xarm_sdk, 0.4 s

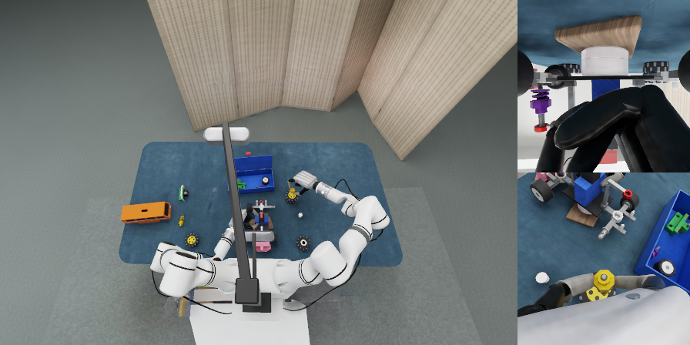R 422 -184 132, -23 57 -79, 81 56 17, 22, tips -1 95 123, -16 115 150, -14 79 81, -30 80 71, -46 83 61. L 282 2 79, 1 -95 -31, 100 1 0, 30, tips 0 91 123, 20 120 148, 18 80 81, 34 81 71, 54 79 71. Camera -100 -13 1288, 48 0 -88, -2 -100 -1
right.set_servo_cartesian([422.3, -184.2, 132.1, 167.9, -36.4, 131.8])
right.set_gripper_position(189)
right.move_thumb(-1.0, 94.9, 122.9)
right.move_index(-16.3, 115.0, 150.1)
right.move_middle(-13.9, 79.3, 80.9)
right.move_ring(-30.3, 79.7, 70.6)
right.move_little(-45.9, 83.0, 61.1)
left.set_servo_cartesian([282.4, 1.6, 79.3, 179.6, 72.2, 90.3])
left.set_gripper_position(264)
left.move_thumb(-0.3, 91.0, 123.1)
left.move_index(20.4, 120.2, 147.8)
left.move_middle(17.9, 79.8, 81.4)
left.move_ring(33.5, 80.8, 70.6)
left.move_little(54.4, 79.4, 70.9)

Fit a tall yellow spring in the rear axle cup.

right.set_servo_cartesian([400.5, -135.2, 126.5, 164.0, -46.5, 136.1])
right.set_gripper_position(0)
right.move_thumb(-1.0, 94.9, 123.0)
right.move_index(-16.3, 114.9, 150.1)
right.move_little(-45.9, 82.9, 61.1)
left.set_servo_cartesian([284.5, 4.4, 78.3, 179.9, 71.8, 90.9])
left.set_gripper_position(0)
left.move_thumb(0.0, 90.4, 124.0)
left.move_index(20.4, 119.9, 147.7)
left.move_little(54.3, 79.4, 70.9)
